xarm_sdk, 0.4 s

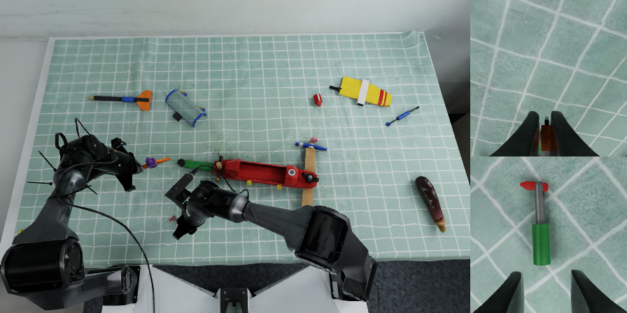R 147 120 53, -8 27 -96, 77 -60 -23, 28. L 291 266 95, 15 -24 -96, 94 34 6, 6. Camera 6 0 928, 36 -1 -93, -2 -100 0
right.set_servo_cartesian([147.3, 120.0, 52.6, -166.5, -9.2, 49.8])
right.set_gripper_position(230)
left.set_servo_cartesian([290.9, 266.0, 94.7, 176.3, 16.4, 108.9])
left.set_gripper_position(47)

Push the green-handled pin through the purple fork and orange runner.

right.set_servo_cartesian([145.1, 127.4, 39.1, -168.3, -7.3, 51.4])
right.set_gripper_position(238)
left.set_servo_cartesian([290.7, 265.9, 94.6, 176.4, 16.4, 108.9])
left.set_gripper_position(0)
